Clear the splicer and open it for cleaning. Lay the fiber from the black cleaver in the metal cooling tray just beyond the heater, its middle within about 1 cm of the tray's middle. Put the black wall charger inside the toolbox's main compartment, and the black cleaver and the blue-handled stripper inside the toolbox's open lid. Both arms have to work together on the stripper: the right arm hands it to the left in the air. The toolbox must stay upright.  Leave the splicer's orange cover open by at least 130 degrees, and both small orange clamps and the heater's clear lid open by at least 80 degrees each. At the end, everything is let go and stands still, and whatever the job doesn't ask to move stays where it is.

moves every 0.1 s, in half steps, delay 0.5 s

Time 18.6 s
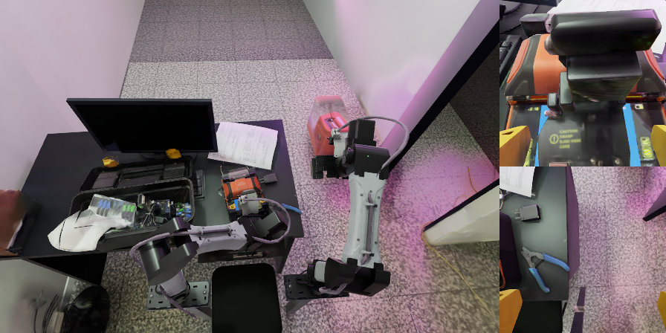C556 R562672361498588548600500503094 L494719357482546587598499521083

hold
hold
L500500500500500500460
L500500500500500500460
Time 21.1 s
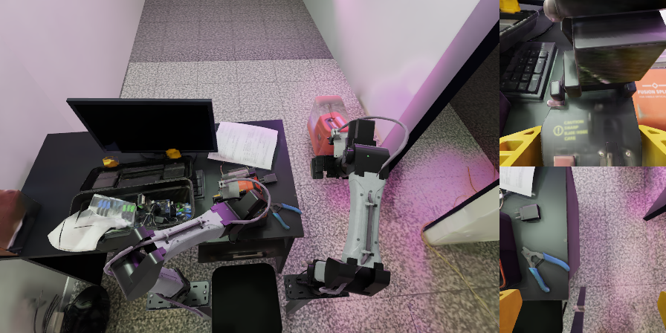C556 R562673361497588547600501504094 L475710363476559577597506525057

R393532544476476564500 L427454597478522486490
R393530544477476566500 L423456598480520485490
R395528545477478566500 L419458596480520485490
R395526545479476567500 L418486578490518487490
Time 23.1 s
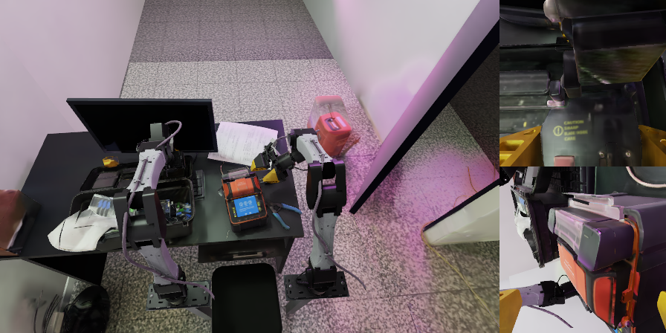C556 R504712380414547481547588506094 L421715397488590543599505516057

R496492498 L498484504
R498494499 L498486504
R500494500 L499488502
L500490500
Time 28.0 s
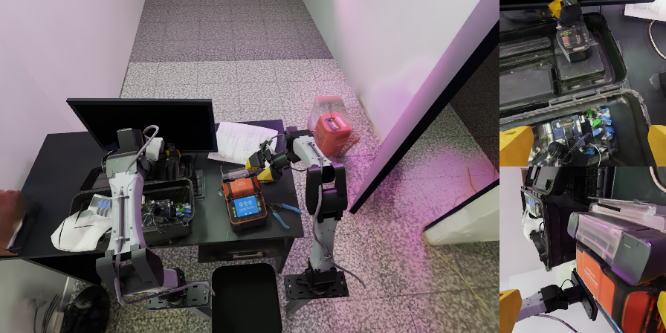C556 R499708380412545484544589512094 L425685370505586551600498494079

R489506489492498503500 L500476500508502501500
R491504490495498502500 L499488502
R490504492495498502500
R491504490495498502500
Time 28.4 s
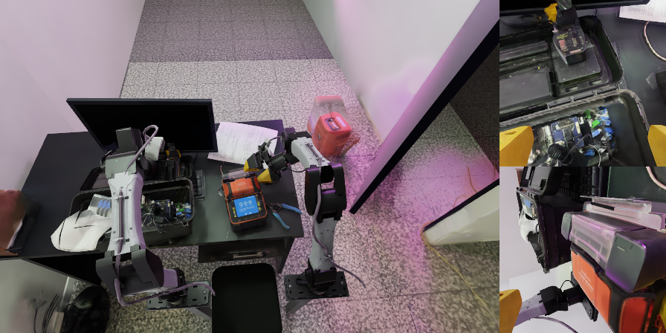C556 R498710379413546483545589509094 L425683370506585552600498491079

R492504492
R492504492
R494504493
R494504493
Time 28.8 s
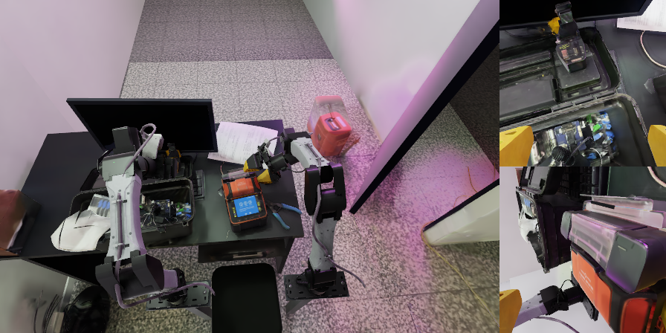C556 R498710379413546483545589508094 L425679370506583556600500490079

R494504493
R494504493
R494504493
R494504493
R494504493
R493504495
R493504495
R493494495
R493482497
R494472498
R495462496
R498448488
R501436481
R506428474
R516420478511506505500
R521428470513506505500
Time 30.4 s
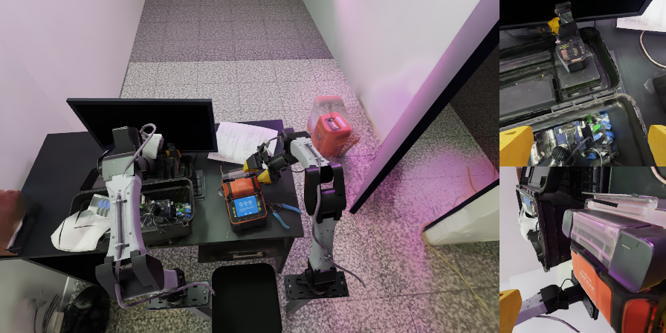C556 R497710378413546482545589509094 L425679370506583556600500490079

R527444461509506504500
R530468458506506500500
R532484459507506499500
R549488477509506499500
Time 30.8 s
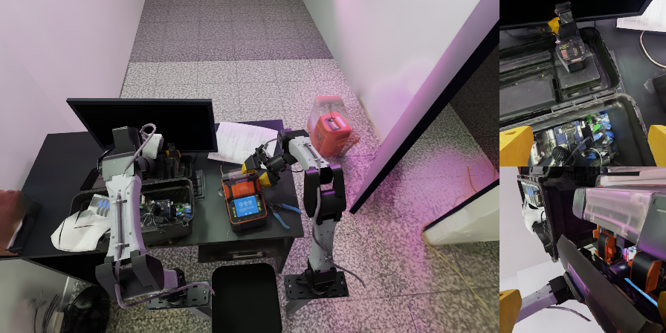C556 R496705373414545477546589504094 L425679370506583556600500490079

R564488496512506498500
R574488515515504500500
R578490526518504499500
R557494530522502498500
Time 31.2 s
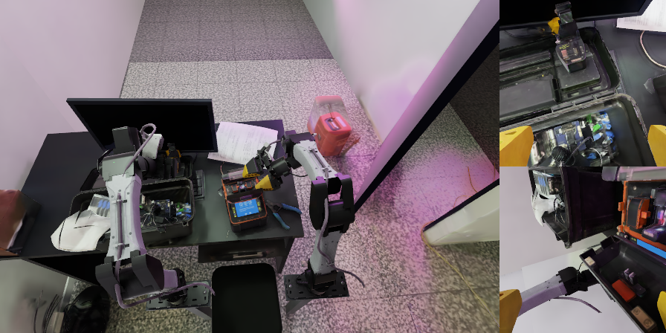C556 R498698363413543477544590504094 L425679370506583556600500490079

R539500536523500497500
R526500530519500495500
R524500530516502494500
R525500528514502493500
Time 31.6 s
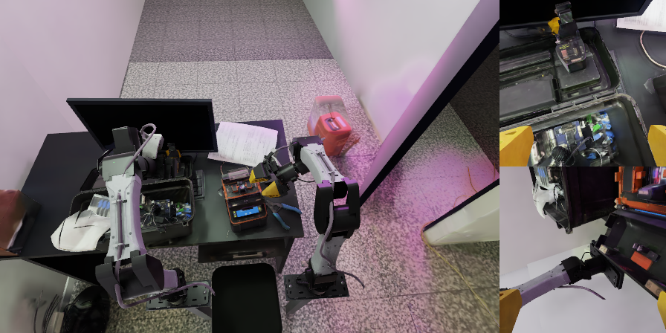C556 R503697358412542476543590499094 L425679370506583556600500490079

R525500528511504494500
R521502522509504495500
R514504512504502495500
R506504507
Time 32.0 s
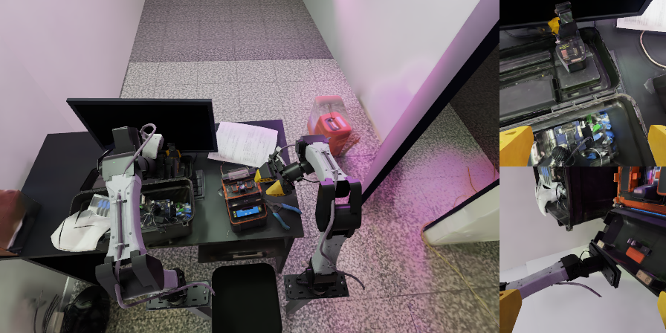C556 R507696359412541477541591503094 L425679370506583556600500490079

R503502503
hold
hold
hold
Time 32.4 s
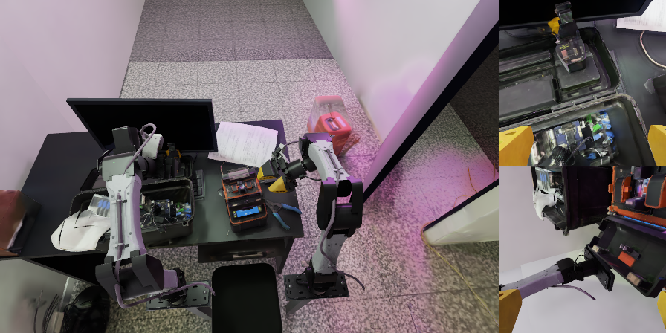C556 R509695362412543480543590507094 L425679370506583556600500490079

hold
hold
R493502501505500489500
R486504503507500477500
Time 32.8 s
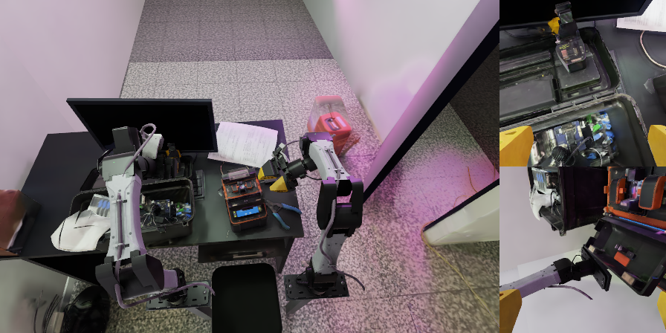C556 R510696362413545481544589507094 L425679370506583556600500490079

R477504499511502457489
R467498491515504443489
R466490488517506433487
R471494492517512429492
R477504499518514425489
R482510501521516424492
R489510506525516424489
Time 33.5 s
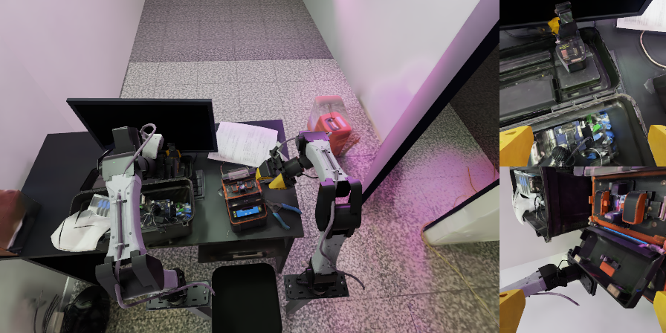C556 R508699365419556483555583514086 L425679370506583556600500490079

R492514510528516423492
R496522514526516422489
R499530517527518420492
R490554518513514438493
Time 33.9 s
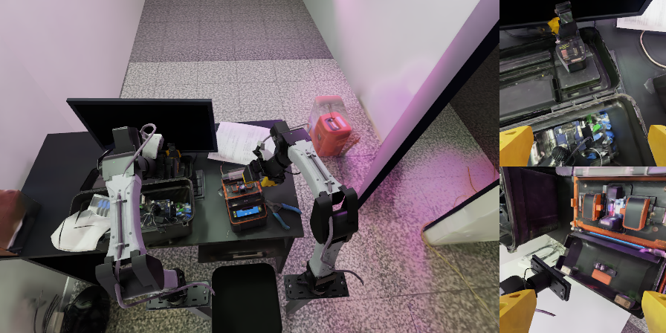C556 R500699363443581489578558523071 L425679370506583556600500490079

R480572518501512455500
R490574513498512473500
R498566506501508483500
R505534498504506491500
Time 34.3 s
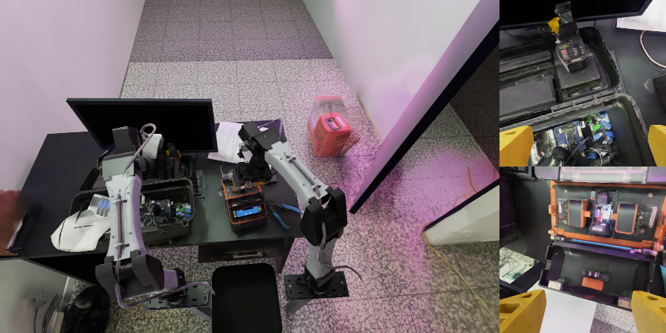C556 R496700363476597500593523528057 L425679370506583556600500490079

R511522489499504491500
R507514488499502491500
R507512488501502492500
R507512488500502494500
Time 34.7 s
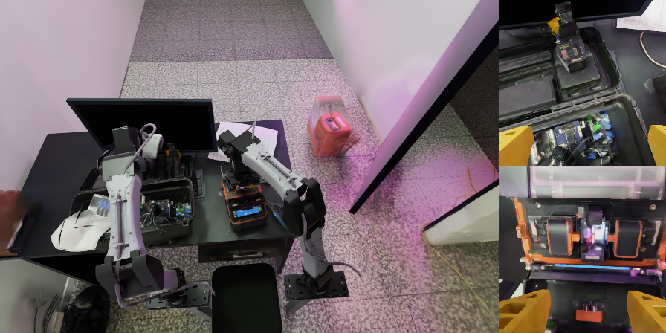C556 R492711366496600501597503525052 L425679370506583556600500490079

R507512488500502494500
R506504490
R502498494
R501494498
R500492500
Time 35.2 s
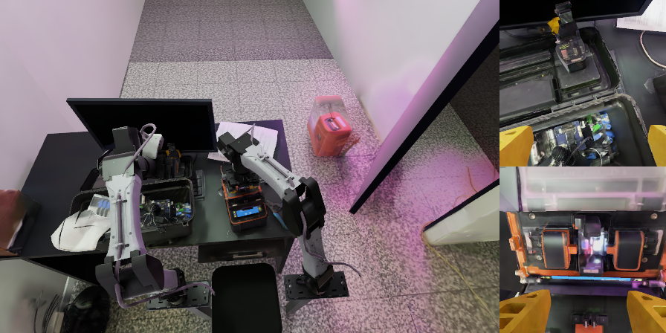C556 R492713366498600501597502524052 L425679370506583556600500490079

R500490500
R500490500
R500492500
R500496500
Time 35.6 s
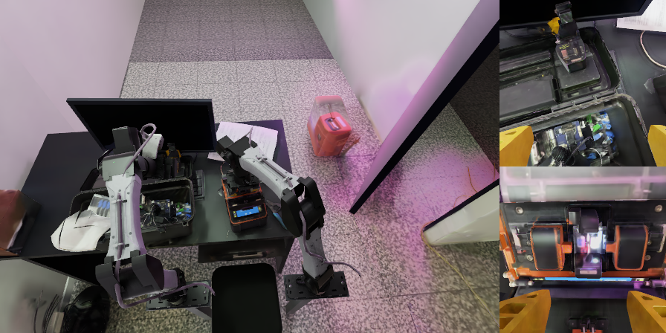C556 R493716365501600501597499523052 L425679370506583556600500490079

hold
hold
hold
R500518500
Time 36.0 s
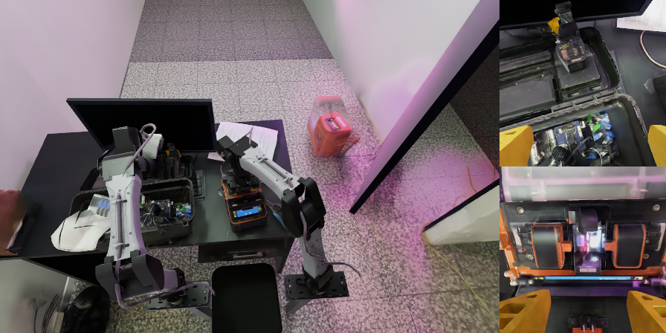C556 R493715365501600502597499523052 L425679370506583556600500490079

R499536502498500499500
R503542499
R503540499
R503528499
R503518499
R503510499
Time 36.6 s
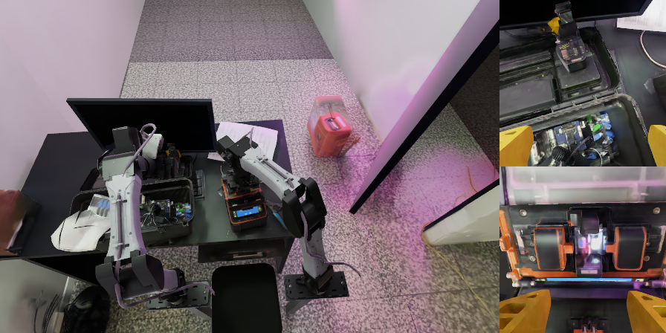C556 R493716365500600503597500523052 L425679370506583556600500490079

R503510499
R502510512
R500508526
R498508525
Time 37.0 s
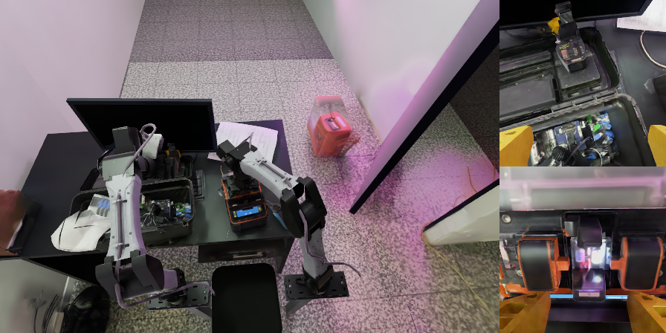C556 R493720365500600502597500523052 L425679370506583556600500490079

R497508523
R500510515
R500508515
R500508515
